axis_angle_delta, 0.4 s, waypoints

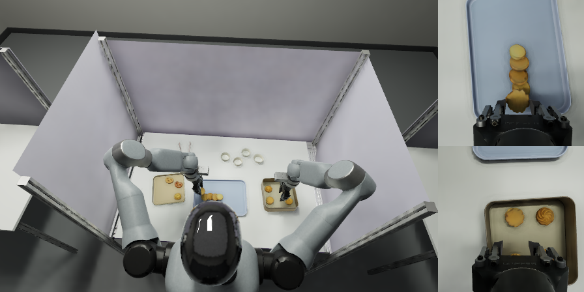R 434 -333 76, 0 7 -100, 100 1 0, 48. L 443 106 66, -3 -18 -98, -100 6 2, 43. Camera -142 -19 1387, 56 3 -83, 6 -100 1

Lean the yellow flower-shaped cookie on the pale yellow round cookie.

right position: 0.3 -5.6 -1.0; rotation: -0.99 -0.02 -0.17 3.6; gripper: 4.9
left position: -0.8 -6.0 0.2; rotation: 0.64 -0.07 0.77 5.2; gripper: 4.0
